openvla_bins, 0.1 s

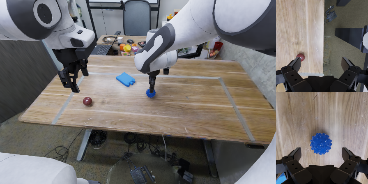R 83 -34 788, 1 69 72, -9 72 -69, 85. L -213 -37 488, 1 69 73, -9 72 -68, 85. Camera 641, -2 -69 -73

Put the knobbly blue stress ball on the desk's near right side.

128 132 133 128 128 128 255 128 128 128 128 128 128 255
